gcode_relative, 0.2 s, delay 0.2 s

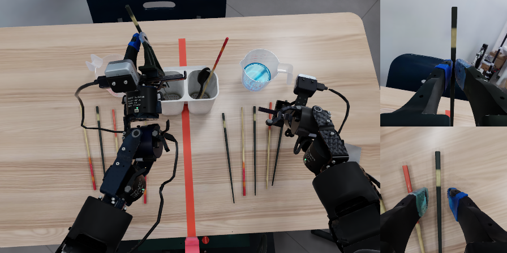R 375 -260 22, 39 -12 -91, -29 -96 0, 21. L 457 80 273, 98 0 19, -5 -97 26, 5. Camera 140 7 754, 28 -2 -96, -5 -100 1

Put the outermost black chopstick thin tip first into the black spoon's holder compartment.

T1 G91 G1 X-0.2 Y-0.1 Z-2.9 A0.0 B0.0 C0.0 S22.4
T2 G91 G1 X-3.2 Y-2.4 Z-30.5 A-0.8 B0.3 C0.4 S0.0
